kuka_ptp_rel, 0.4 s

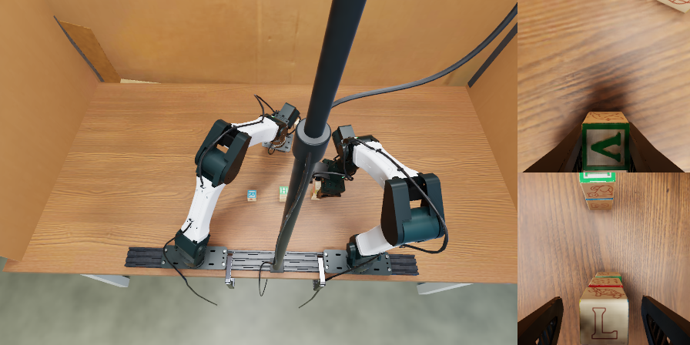R joints 11 83 51 -55 -22 -79, 226 -143 82, -2 36 -93, 100 0 -2, 60. L joints -34 127 90 -31 -10 -20, 431 -13 20, 40 -8 -91, -22 -98 -1, 29. Camera -196 30 930, 49 3 -87, 3 -100 -1

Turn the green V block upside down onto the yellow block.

R: PTP_REL {A1 -1.27, A2 -2.34, A3 13.11, A4 -12.08, A5 -3.84, A6 1.81}
R: GRIP(60.3)
L: PTP_REL {A1 0.87, A2 -3.95, A3 6.97, A4 -9.76, A5 2.90, A6 -2.22}
L: GRIP(0.0)
